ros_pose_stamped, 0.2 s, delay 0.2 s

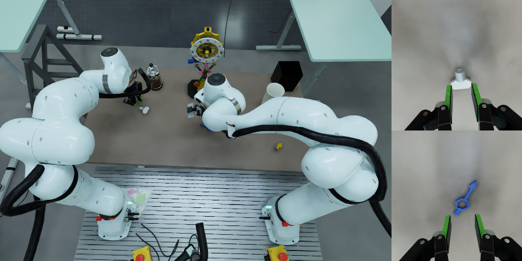R 390 -48 64, 0 -1 -100, 99 13 0, 41. L 497 336 71, -3 -12 -99, 93 -37 1, 33. Camera -143 27 1050, 44 0 -90, 3 -100 1
right_pose: {position: {x: 0.3904, y: -0.0476, z: 0.0636}, orientation: {x: 0.658, y: 0.753, z: -0.004, w: 0.002}}
right_gripper: {position: 0.0412}
left_pose: {position: {x: 0.4972, y: 0.3356, z: 0.0705}, orientation: {x: 0.827, y: 0.559, z: -0.045, w: 0.039}}
left_gripper: {position: 0.0331}

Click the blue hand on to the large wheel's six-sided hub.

right_pose: {position: {x: 0.3901, y: -0.0456, z: 0.0622}, orientation: {x: 0.656, y: 0.755, z: -0.001, w: 0.001}}
left_pose: {position: {x: 0.4971, y: 0.3355, z: 0.0704}, orientation: {x: 0.827, y: 0.559, z: -0.045, w: 0.040}}
left_gripper: {position: 0.0336}
